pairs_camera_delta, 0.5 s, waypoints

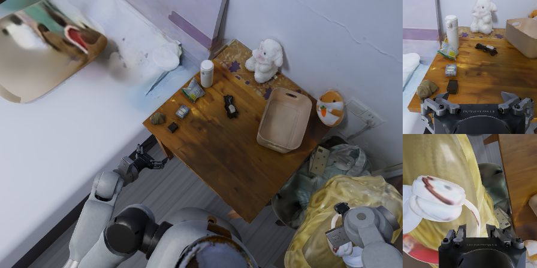R 479 273 879, 30 16 94, -47 -83 29, 39. L -177 65 1132, 51 -41 76, 78 58 -22, 102. Camera 1268, 0 -33 -94

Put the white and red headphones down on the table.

R: position x=+2 y=+2 z=+10 rotation rx=+0.2 ry=-0.5 rz=+0.0 grip=-39
